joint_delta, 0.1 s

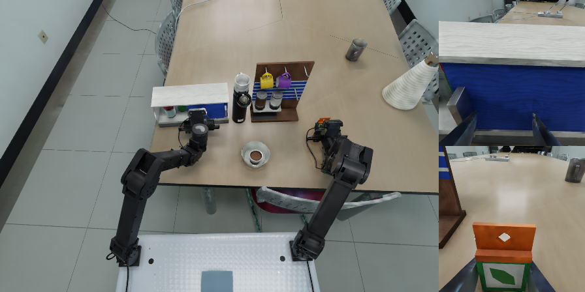R joints -29 134 60 66 -28 -4, 520 -500 31, 99 -1 -15, -1 -100 -1, 44. L joints -34 129 79 39 -35 -6, 546 58 97, 98 4 -19, 4 -100 -1, 55. Camera -88 -31 921, 50 0 -87, -3 -100 -2

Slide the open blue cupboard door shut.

R500501500502500500486 L551454422552551512501
